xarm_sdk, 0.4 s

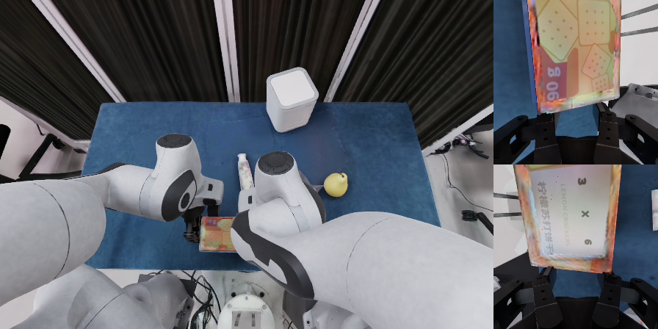R 218 -55 81, -27 -8 -96, 96 9 -28, 50. L 194 166 90, -45 -4 -89, -89 -8 45, 40. Camera 116 -1 863, 36 6 -93, 10 -99 -2
right.set_servo_cartesian([218.2, -55.5, 81.4, -164.0, 3.3, 96.1])
right.set_gripper_position(503)
left.set_servo_cartesian([194.3, 165.6, 90.0, 153.3, -0.2, -84.8])
left.set_gripper_position(399)

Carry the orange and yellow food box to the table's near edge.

right.set_servo_cartesian([212.9, -53.6, 56.8, -165.4, -0.2, 95.4])
right.set_gripper_position(504)
left.set_servo_cartesian([188.9, 145.2, 51.2, 154.6, -0.1, -84.3])
